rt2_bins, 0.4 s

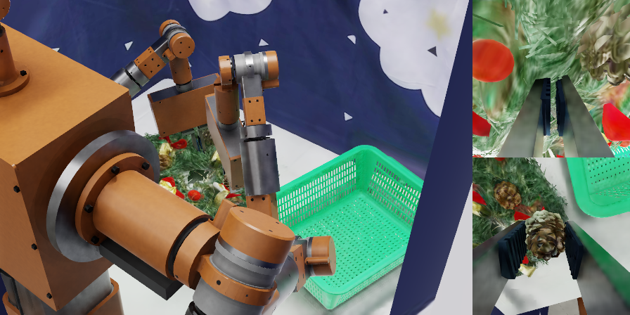R 388 -43 154, 15 8 -99, -55 -82 -15, 32. L 495 134 57, 2 -20 -98, 83 -54 12, 4. Camera -358 -640 1071, 58 46 -67, 62 -79 0

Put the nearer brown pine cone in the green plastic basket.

0 149 76 162 133 97 160 255 128 128 128 128 128 128 247
